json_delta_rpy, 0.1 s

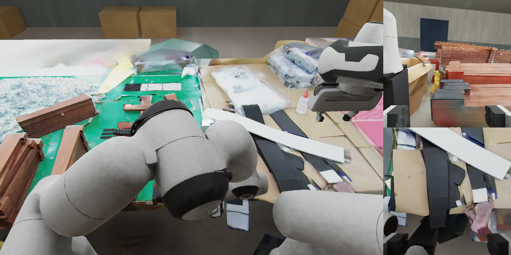R 320 -470 366, -3 2 -100, 1 -100 -2, 78. L 253 5 78, 6 97 -25, 100 -5 7, 78. Camera -218 24 800, 76 -5 -65, -6 -100 1

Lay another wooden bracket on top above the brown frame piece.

{"left": {"position": {"x": 0.1, "y": 8.5, "z": -1.8}}}
